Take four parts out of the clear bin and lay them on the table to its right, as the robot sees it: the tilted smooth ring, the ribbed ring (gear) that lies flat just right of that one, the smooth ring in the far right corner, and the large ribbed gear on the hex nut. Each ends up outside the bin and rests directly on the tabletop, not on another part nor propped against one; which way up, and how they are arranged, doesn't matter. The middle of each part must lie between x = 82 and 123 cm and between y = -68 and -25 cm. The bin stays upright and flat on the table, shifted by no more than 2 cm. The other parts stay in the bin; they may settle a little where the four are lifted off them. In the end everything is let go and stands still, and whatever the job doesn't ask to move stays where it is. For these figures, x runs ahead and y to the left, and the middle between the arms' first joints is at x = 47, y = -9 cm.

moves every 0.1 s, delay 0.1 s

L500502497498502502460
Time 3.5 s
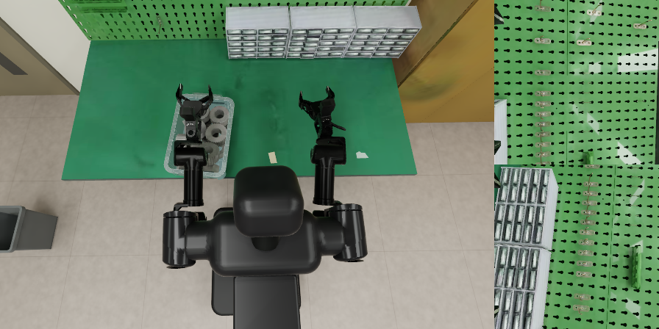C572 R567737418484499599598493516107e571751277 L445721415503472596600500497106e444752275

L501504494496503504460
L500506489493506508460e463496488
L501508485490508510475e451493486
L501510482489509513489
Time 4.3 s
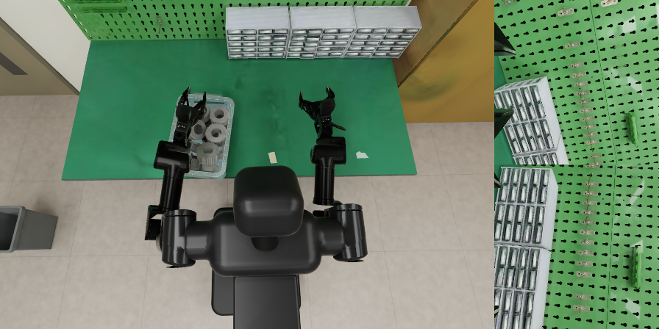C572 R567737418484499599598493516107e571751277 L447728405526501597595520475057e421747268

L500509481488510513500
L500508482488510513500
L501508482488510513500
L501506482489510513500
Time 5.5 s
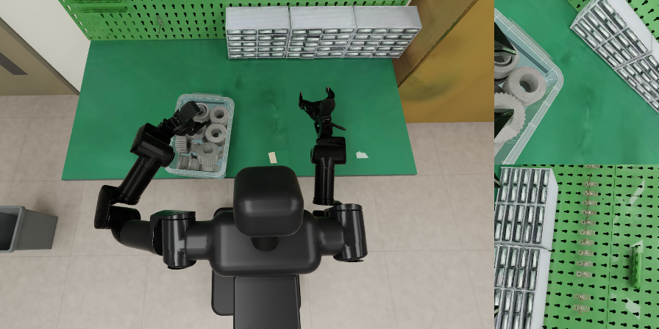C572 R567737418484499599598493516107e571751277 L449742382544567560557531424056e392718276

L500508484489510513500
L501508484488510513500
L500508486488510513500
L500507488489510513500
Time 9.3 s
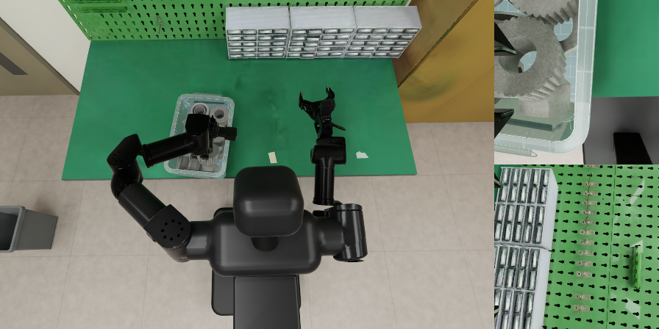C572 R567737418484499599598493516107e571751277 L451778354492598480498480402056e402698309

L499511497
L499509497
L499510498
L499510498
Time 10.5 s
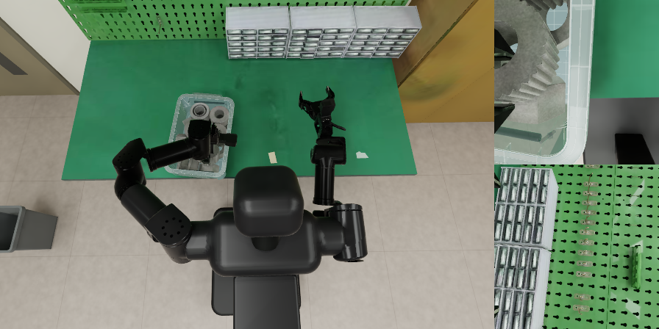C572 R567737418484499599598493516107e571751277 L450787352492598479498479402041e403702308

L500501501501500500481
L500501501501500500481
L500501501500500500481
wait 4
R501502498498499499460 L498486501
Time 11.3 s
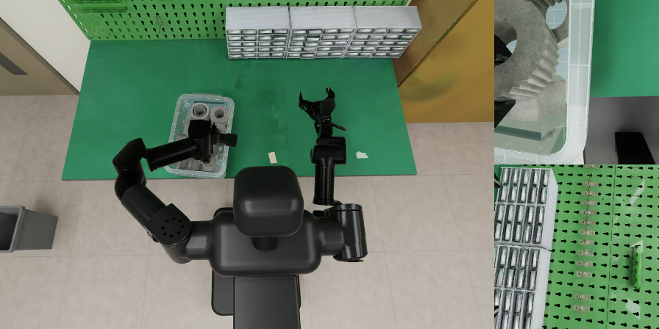C572 R567737418484499599598493516107e572751277 L450787352492597479498479402037e403701309

R501504495497498498460 L497471501
R502504494496497497460e525498494 L498461502
R502505493496497497473e532496494 L499460503
R502505493496497496485 L499461503
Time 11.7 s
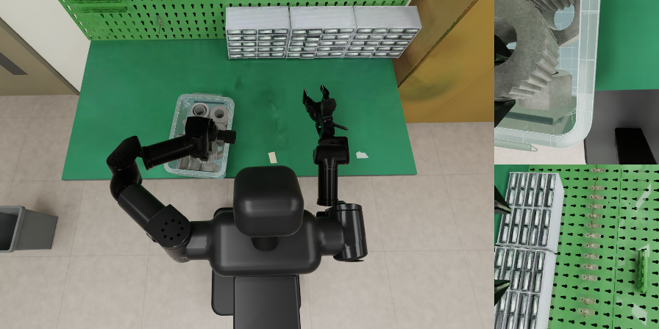C572 R567739417481504598598492519064e576751276 L449776351492597478498478402037e401697308

R500504495497498498493 L499474503
R501506492495497497500e525494495 L507476504
R502510488492494495500e534491493 L516472503501501499490
R504507490494496495500 L514478504e506481509
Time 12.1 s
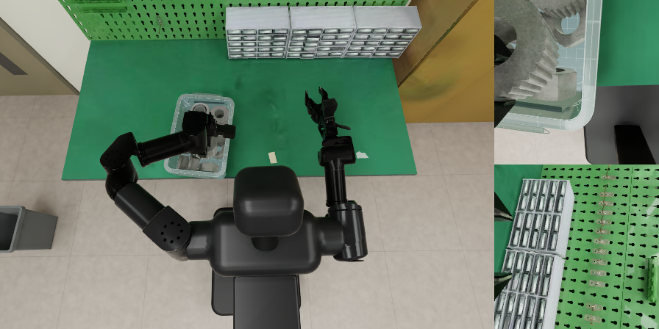C572 R568741414477511597596489524054e585749274 L450766352492597479498478402037e400692309

R503507490493496495500 L518488505503504499490e508485510
R502511486491494494500 L522493506503506499490
R505511484490493493500 L530497505503507498490
R506512484490493493500 L530501505502505498490
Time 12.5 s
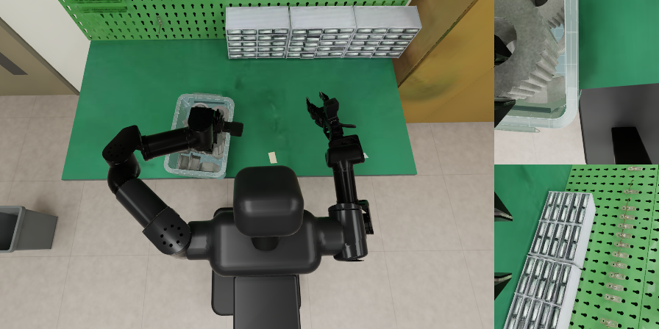C572 R569746408470526592593484534054e595745273 L460761354493598483490483402037e405688314

R506511484490493493500 L530503504502504499490
R505511484490493493500 L529503504502504499490
R505511484489493493500 L529503505502505498490e520499512
R505511484489493493500 L529503506502505498490e520499512
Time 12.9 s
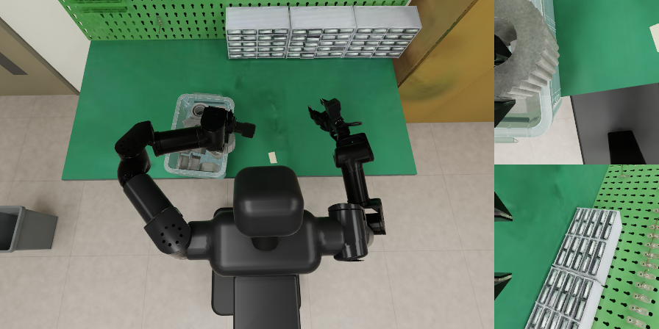C572 R571752402465543583587481546054e604741273 L472763357494599486484486402037e413689319

R504509485490493493500 L529502505502505499490
R504510485490493493500 L529502505502505499490
R504511484490493493500 L529503505502505499490
R505510484490493493500 L529504505502505498490
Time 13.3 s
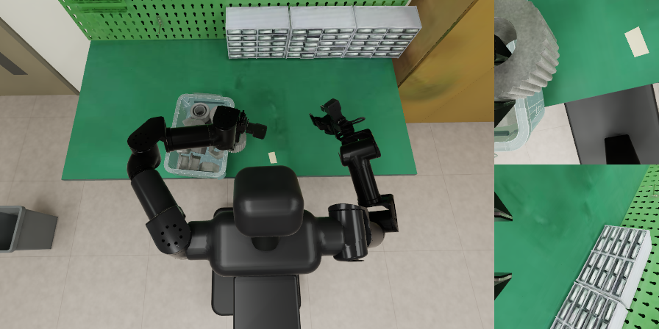C572 R573756395462558572580481557054e612735275 L483764359494599490477489403036e421690323

R504511484490493493500 L530506505502505498490
R505510485490493493500 L529508505502505498490
R504511485489493493500 L528511504502506498490
R505511485490493493500 L526513504503506498490
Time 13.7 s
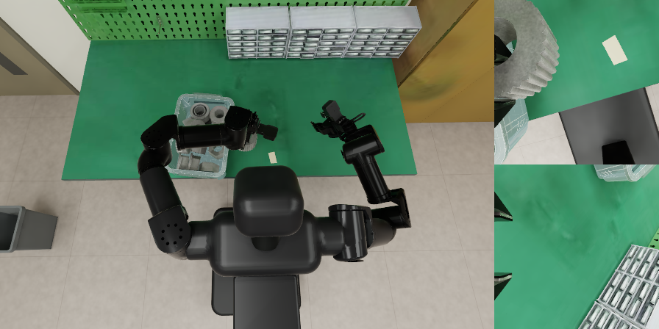C572 R575761389462570560573482566054e618729277 L493766361496600493471492405036e428692326

R505511485490493493500 L524516503502504499490
R506512484489493493500 L523518502501503499490
R507511485489493493500 L521521503501503499490
R508511486490493493500 L519523503501503499490
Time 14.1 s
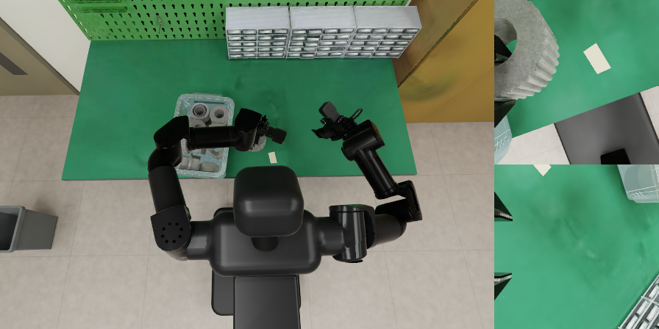C572 R576766382464583543562487577054e623721281 L504773364498600497464496407036e436697327

R507511486490494492500 L516526502500503500490
R507511485490494492500 L514527501500503500490
R506510486490493493500 L512528501501502500490
R507510486490493493500 L512528500501502499490
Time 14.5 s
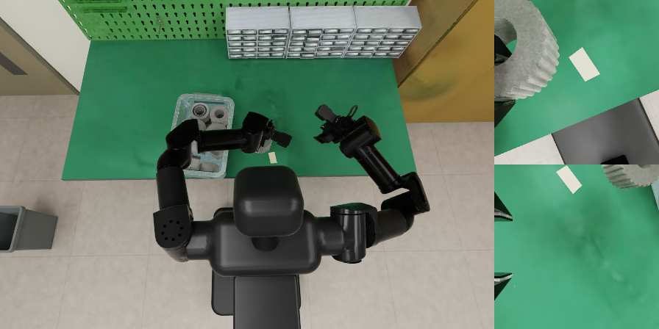C572 R579771375469591527553493584054e625715286 L510783365498600498461498408036e443703327

R506508488492494494500 L512528500501503499490
R505507490493495495500 L511528501501503499490
R504505494495497496500 L510528500501503500490
R503502498498499498500 L509528500501503500490
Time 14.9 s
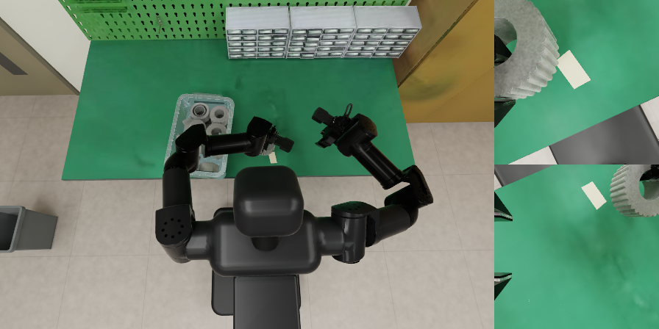C572 R580774371474595516547498588054e626711289 L514793366499600500457500410036e447708326

R502500500 L505518499
R502501499499500499500 L502516499e505513494
R501501499 L503516501e506514493
R502501499499499499500 L504517497
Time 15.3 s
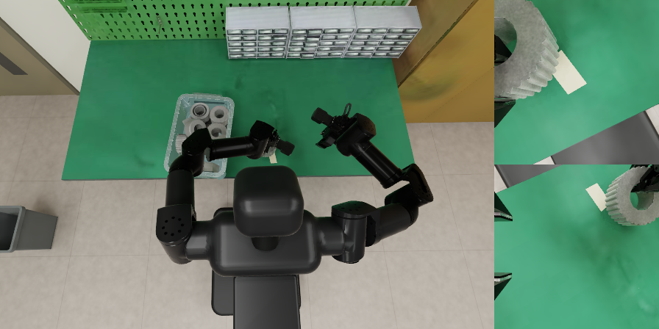C572 R581775370476596514546499589054e626710290 L516802366499600502455501411036e451712324

L503512499
R501501499 L502509501
L501508500
R501500499499500499500 L501508499
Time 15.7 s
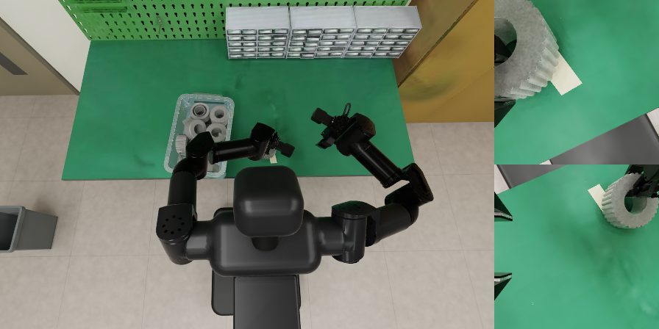C572 R581775370476596513546499589054e626710290 L516806366499600501455501411036e454715322

L501508500
R501500500 L500508500
R501501500 L499508500
L498506500
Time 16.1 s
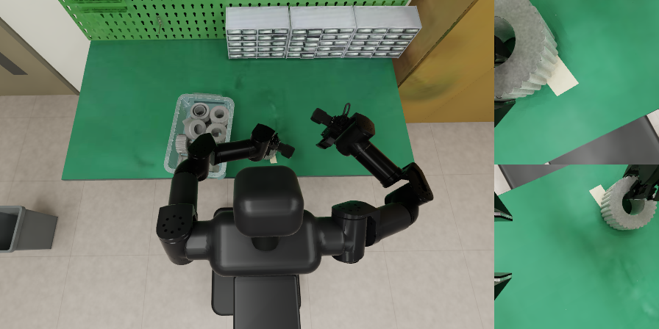C572 R581775370476596512546500589054e626710290 L517808366500600501455501411035e455717322

L498503501e499506497
L498502501e498505497
L499502499
hold
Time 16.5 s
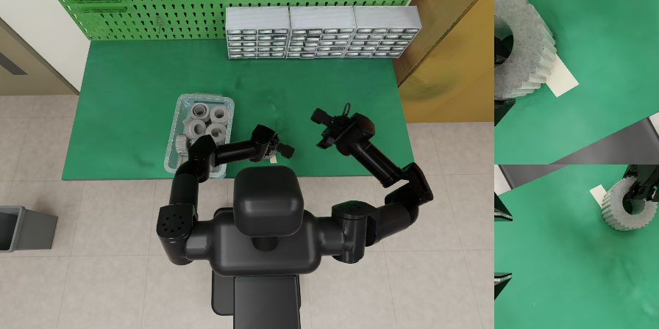C572 R581775370477596512546500589054e626710290 L517809366499600501455501411034e455718321

hold
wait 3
L499501500499500500516
L499501500499500500516
L499500500500500500514
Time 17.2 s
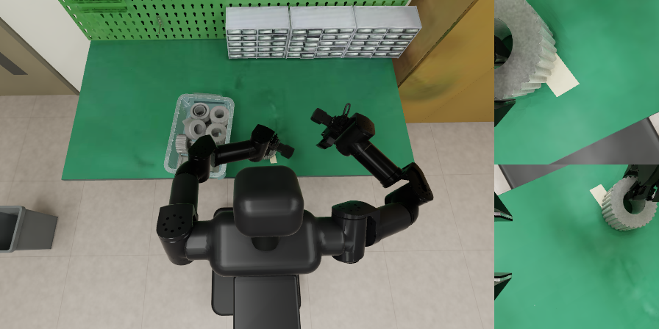C572 R581775370477596512546500589054e626710290 L517809366499600501455501411040e455718321

L501499499500501500505
hold
hold
hold
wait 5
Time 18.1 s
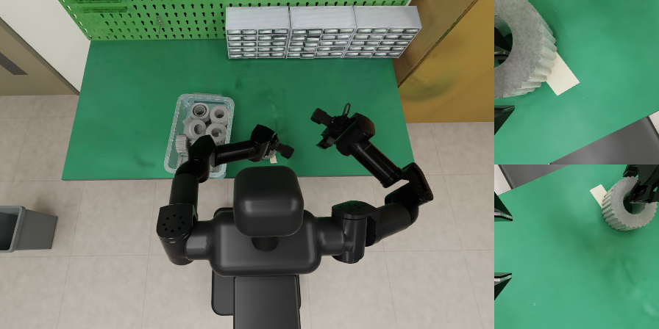C572 R581775370477596512546500589054e626710290 L517809366499600501455500411049e454718321

R496500499499499500500 L500485500
R492500499499498500500 L500471500
R489500500500498500500 L496463503
R489499501500498499500 L492462504501500501500
R488499500 L490463504501501502500
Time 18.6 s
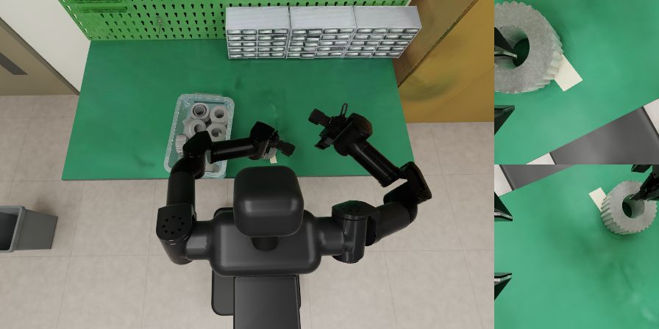C572 R579776369477597511544500590054e625711291 L515799366498600500454499411049e451713323

R487499500500497500500 L484468506502502503500
R486499500 L475473508503503505500
R486499500500497500500 L470475508503503506500
R490499500 L481483506502502504500e485492502
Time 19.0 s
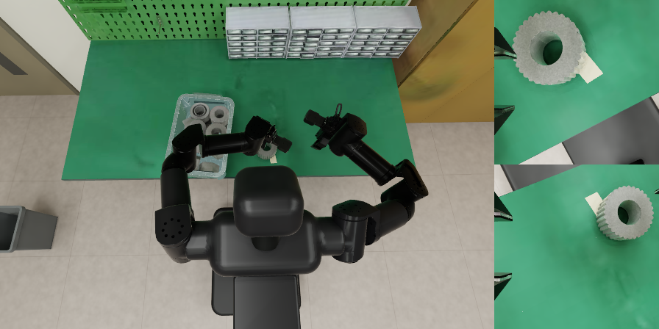C572 R574776369478597510541500591054e623712293 L508787367493600502452498413049e444706326

R490499500 L481484506502502504500e485492501
R488499500500498499500 L477481503501503504500
R485499500500497499500 L471475507503503505500
R482500500500497500500 L471476509503503505500
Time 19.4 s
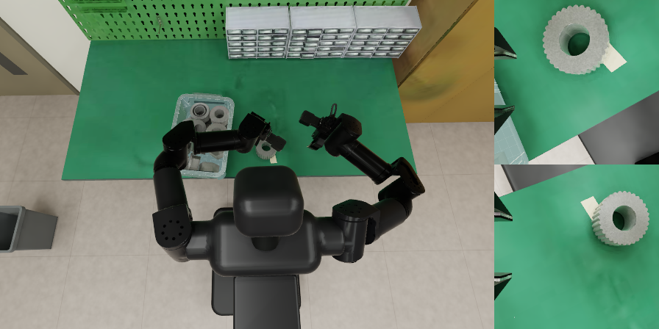C572 R570777368479597509538500592054e621713296 L497778369486599505448497414049e436700327

R479500500500496500500 L472479507502503506500
R476500499500496499500 L472483507502502506500
R475499499500496499500 L474485507502503505500
R474499499499495500500 L473489506502503505500
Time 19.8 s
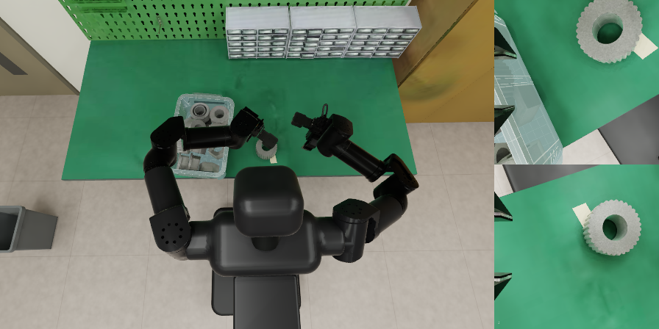C572 R563777368479597508535499594054e618714299 L488772371479597507446494416049e430694326

R475500500499495500500 L472490507503503506500
R475500500500496499500 L471493506503503506500
R475500500500496499500 L471494506502503506500e487482498
R473500499500495499500 L470497506502503506500e488483498
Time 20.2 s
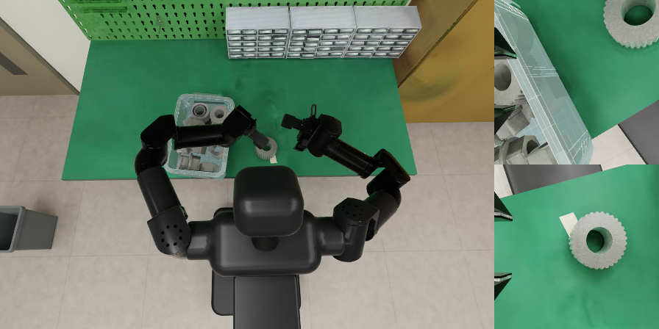C572 R552778367480598506528500596054e613715304 L476769372471595511442491419049e424689325

R474500500500495499500 L470497508503503507500
R474500500499495499500 L469499507502503507500
R474500500499495499500 L470499506502503506500
R473501500500494499500 L470499506502503506500
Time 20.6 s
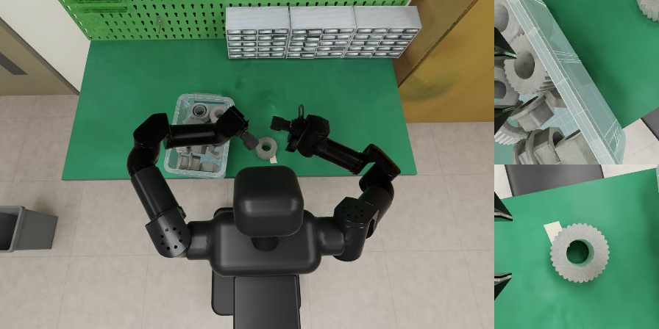C572 R543779366481598504522500597054e607716309 L465768375464592515440489421049e420685324

R473503499500493499500 L471500505502503506500
R474506499499493498500 L471501506502504507500
R474507500499492498500 L470502506502504508500
R475510500500494499500 L471503507503504508500
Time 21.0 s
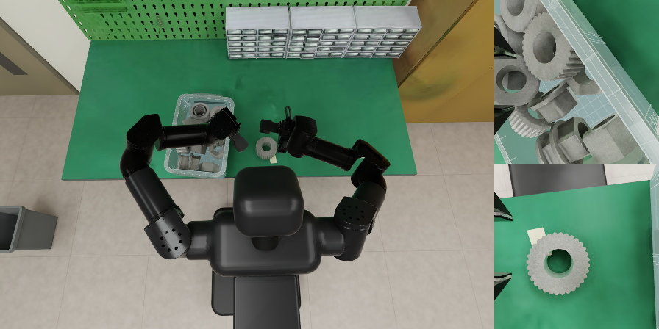C572 R533781365483599502513501599054e601716314 L454768377456588519437485424049e416682322

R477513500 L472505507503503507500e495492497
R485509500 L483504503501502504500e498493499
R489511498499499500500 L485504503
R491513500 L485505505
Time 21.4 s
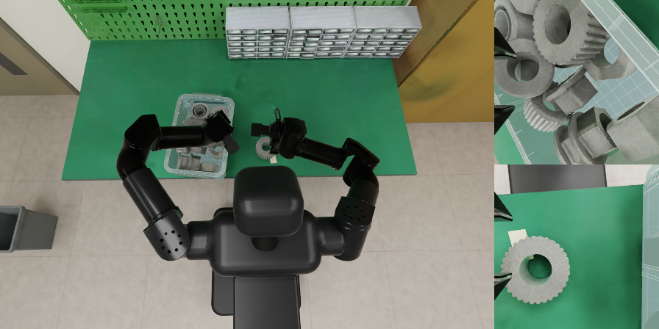C572 R526785365484599501509500600054e594719316 L445770378450583523434481427049e414680321

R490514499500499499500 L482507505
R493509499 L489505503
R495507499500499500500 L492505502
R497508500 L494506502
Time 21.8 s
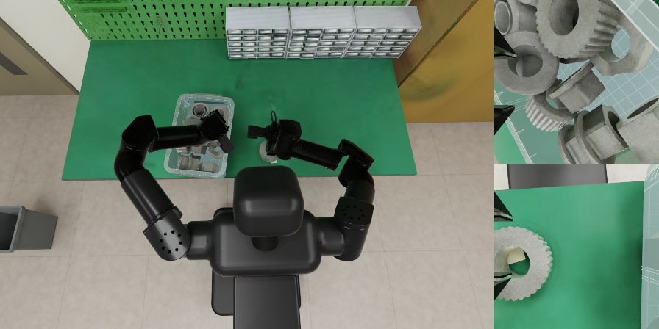C572 R523790365484599501508500600054e591721316 L440771380450583523435481427049e412681320

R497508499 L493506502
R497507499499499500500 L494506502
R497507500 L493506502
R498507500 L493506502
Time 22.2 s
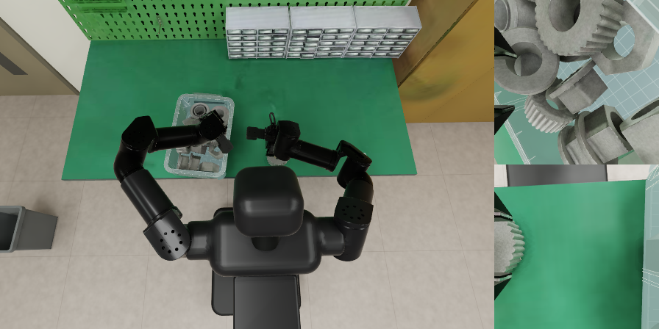C572 R522792365484599501507500600054e590722316 L438773380450583523435481427049e412681319

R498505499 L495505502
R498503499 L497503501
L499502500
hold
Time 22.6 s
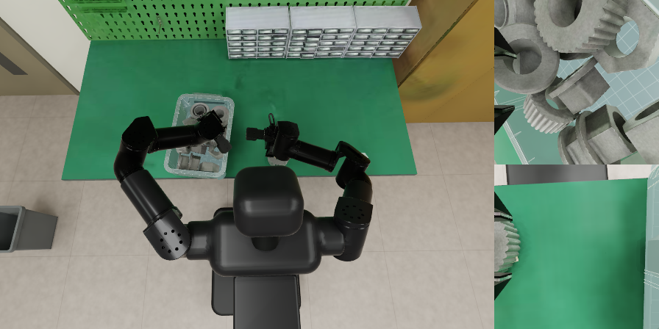C572 R522794365485599500507501600054e590722315 L436774381450583523435481426049e411682319

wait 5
R508501494 L497504502
R516503488 L494508504500500499500
R522504484 L492511504
R522504483 L492512504499501499500
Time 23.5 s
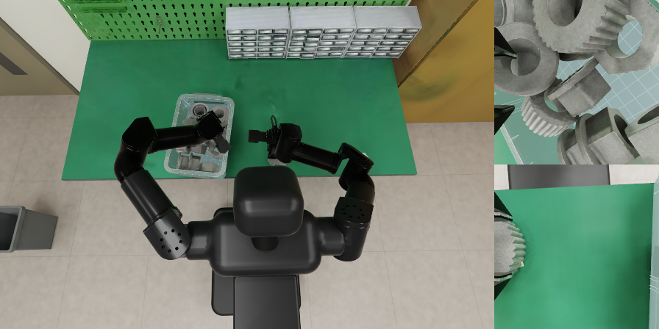C572 R525795362484599500506501600054e593723313 L435777382451584524435482427049e411683319

R522504483 L494511502
R523504483501500500500 L494509501
R520507485 L495509501
R516510487 L495509502
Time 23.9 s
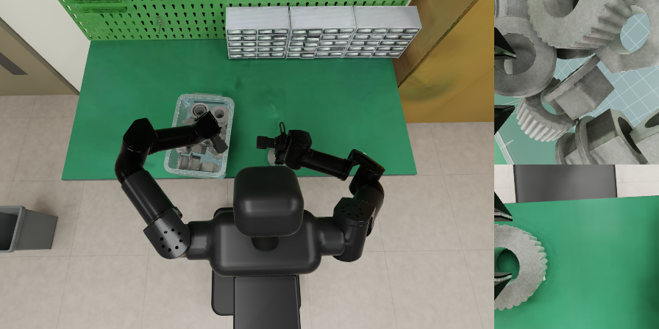C572 R534797355484599501506499600054e602723307 L432781384451584524434482427049e411685319

R508514492 L495509502
R502516497 L496509501
R500511499 L498506500
R499509500 L499505500
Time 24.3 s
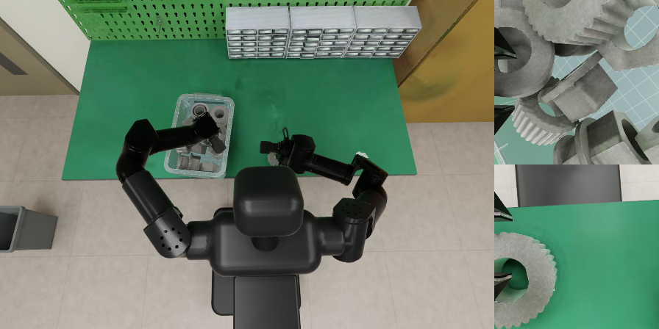C572 R536803353484599501506500600054e604725304 L430784384451584523434482427049e411686319

R499509501 L499505501
R499510500 L498505500
R499506500 L499504500
R499505501 L500503500
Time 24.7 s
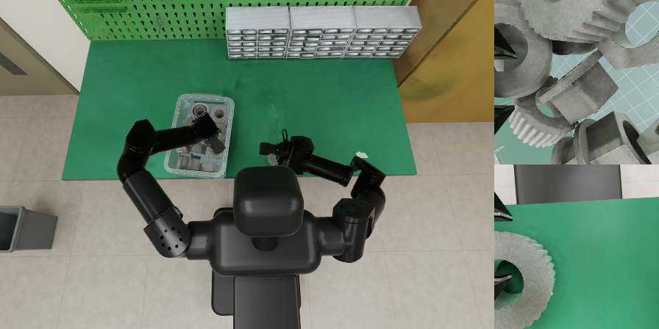C572 R536806353484599501506500600054e603726303 L429785385451584524434482427049e411687319

R499506501 L500504500
R499508500 L500504500
R499508500 L499504500
R499505500 L500503500
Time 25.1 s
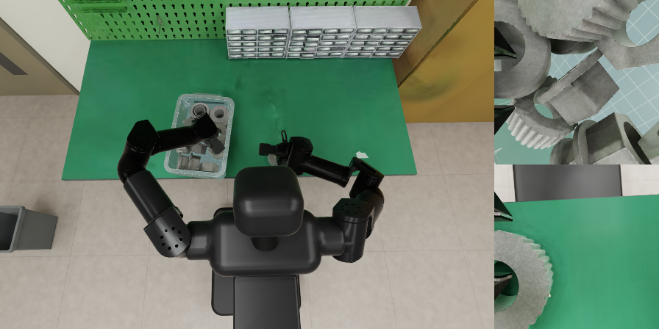C572 R535809353484599501506500600054e602727303 L428786385451584524434482427049e412688319

R500501500500500500462 L501502499499500500467
R500500501500500500462 L502501499500500500467
R500500501500500500473 L501500499500500500477
R500499500500500500482 L501500500500500500484
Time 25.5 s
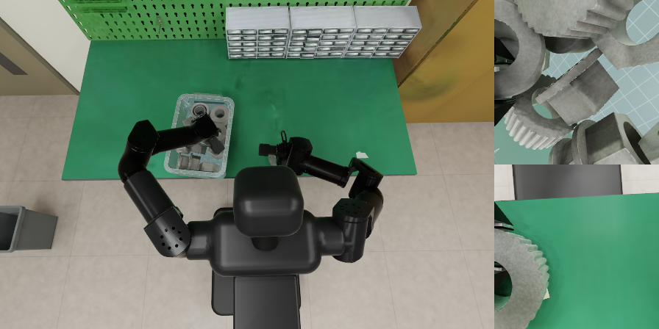C572 R535809354484599501506500600034e601728303 L428787385451584523434482427034e412688319

R500499500500500500482 L502500500500500500484
R500500500500500500482 L501500500500500500484
L501500500
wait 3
R501485501 L500485500
R502470501 L499471500
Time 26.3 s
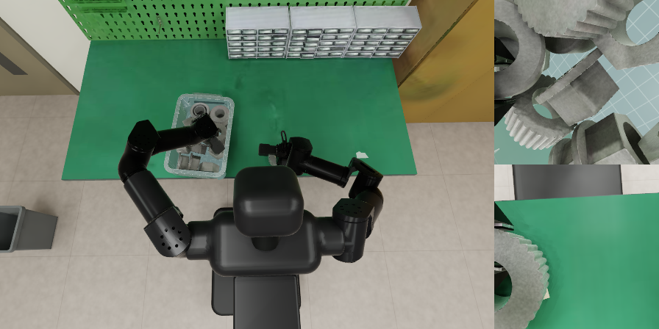C572 R536808353485599500506501600034e602727303 L428786384451584523434481427034e411686318

R507468507 L498461502
R511475510 L498459503
R515480510 L497459503
R510487507 L498472503
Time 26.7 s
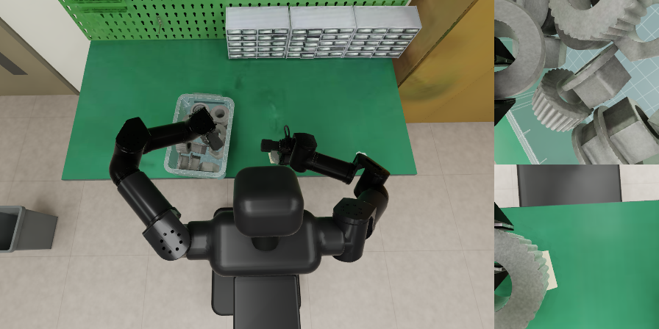C572 R539798355484599501506500600034e606723305 L428771384451584523434481427034e408680316

R512492508500502500490 L504473501
R515494509500504500490 L509470497
R516495511501505500490 L510470500
R519497512500504500490 L516480499499498496490
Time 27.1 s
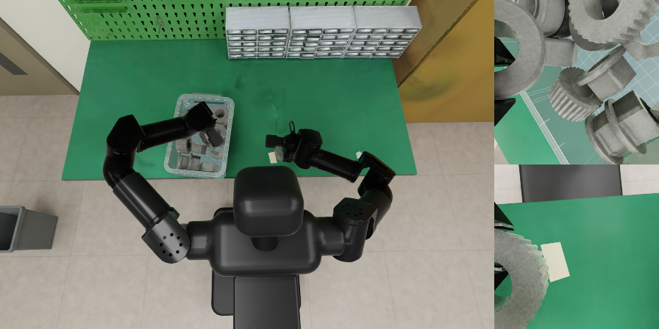C572 R544795359484599502510500600034e608720304 L430761384451584523434481427034e406675315

R522500512500503500490 L522488495497497493490
R526500514500504500490 L527493495497497492490e503504502
R525499514500504500490 L528498495498497493490e505507504
R525500513500504500490 L529503493497497493490
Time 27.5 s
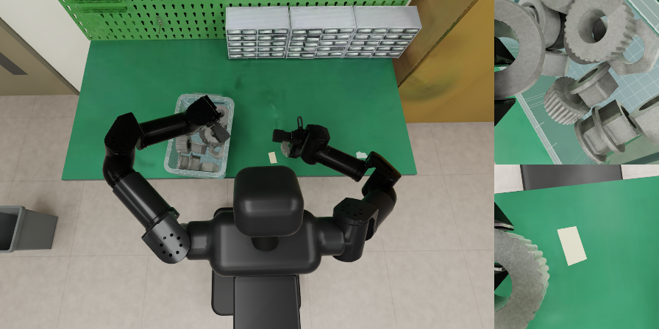C572 R551795363484599502513500599034e611719303 L439758382458589518435484425034e407674316

R524500513500503500490 L529503493497498494490
R524499513500503500490 L529502494498498494490
R524499513500504500490 L529502493498497494490
R523498514501504500490 L529503493497497494490
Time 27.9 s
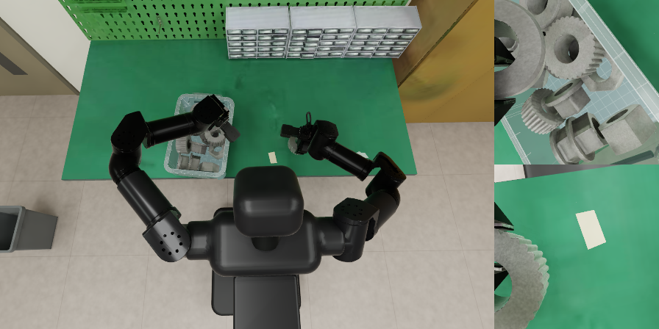C572 R561795368484599502518500598034e614717302 L452760380466593513437488423034e411677319

R523499513500503500490 L529503493497498494490
R522499513500503500490 L528503494498498494490
R523499513500504499490 L528502494498497494490
R521498513500504500490 L529502494497497494490
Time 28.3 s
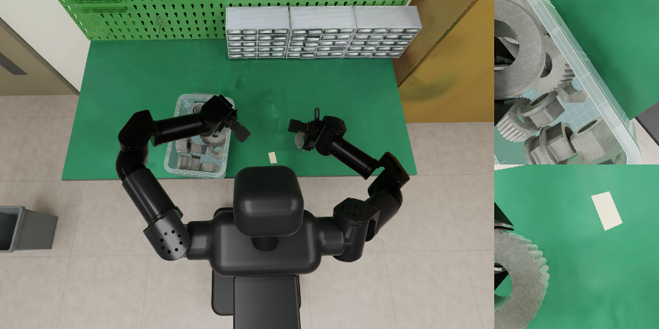C572 R568795373484599503521501598034e615715302 L462761377473596509438490422034e415679321

R521498512501503500490 L529503494498498494490
R521498512501503500490 L529503494498498494490
R521499512 L529503493497497494490
R520499512500503500490 L529502494497497494490
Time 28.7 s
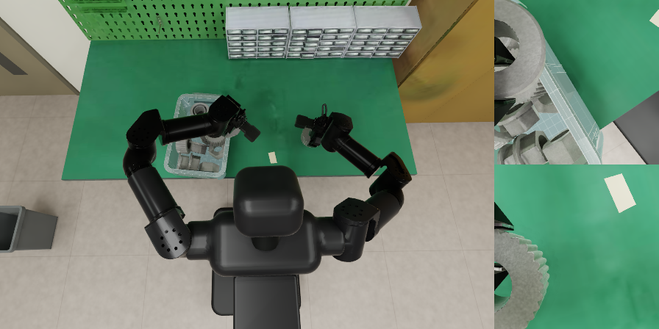C572 R576795378485599504525500597034e615714302 L476762374481598504441492420034e420682324

R520498512500504500490 L528502495498497494490
R518498511500503500490 L528503495498497494490
R517498511501503500490 L529504494497497494490
R517498511 L528507494497497493490
